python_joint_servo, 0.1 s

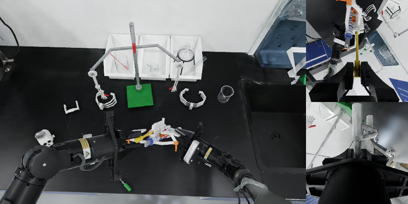R joints 5 115 -52 -58 -59 -5, 424 -96 113, 58 79 -19, -72 40 -56, 8. L joints -20 86 -86 -47 56 -93, 325 37 337, 39 -77 -50, 88 15 45, 11. Camera 170 -13 839, 47 2 -88, 4 -100 0
right.servo_j([0.089, 2.008, -0.906, -1.014, -1.033, -0.092])
right.gripper.move(0.008)
left.servo_j([-0.345, 1.499, -1.504, -0.826, 0.979, -1.632])
left.gripper.move(0.011)

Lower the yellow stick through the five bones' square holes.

right.gripper.move(0.000)
left.servo_j([-0.348, 1.509, -1.485, -0.845, 0.960, -1.604])
left.gripper.move(0.000)
